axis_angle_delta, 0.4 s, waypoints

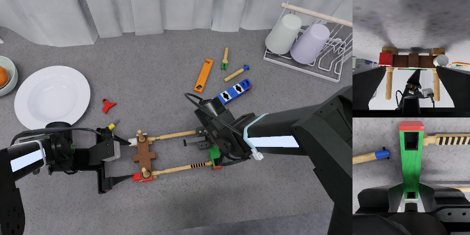R 355 -162 41, 34 -3 -94, 12 99 1, 26. L 354 79 44, -12 -85 -51, 99 -13 -2, 88. Camera 157 6 756, 36 -11 -92, -29 -96 1

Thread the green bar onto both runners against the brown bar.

right position: 0.0 0.0 0.0; gripper: 0.0
left position: 0.5 1.0 -0.5; rotation: -0.49 -0.85 0.21 1.6; gripper: 9.0
